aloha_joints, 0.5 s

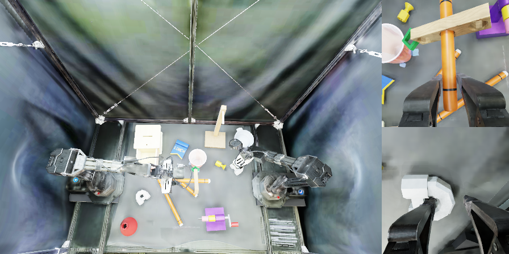R joints -44 -12 57 1 44 12, 139 -316 27, 0 1 -100, 56 -83 -1, 35. L joints -1 -10 24 0 37 -3, -4 43 205, -1 -62 -79, -100 -1 1, 20. Camera -228 11 1225, 45 -1 -89, 2 -100 3
[-0.019, -0.181, 0.417, 0.006, 0.638, -0.045, 0.32, -0.760, -0.202, 0.986, 0.015, 0.773, 0.215, 0.58]

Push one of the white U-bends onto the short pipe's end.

[-0.019, -0.181, 0.417, 0.006, 0.638, -0.045, 0.00, -0.755, -0.192, 0.997, 0.007, 0.744, 0.223, 0.00]
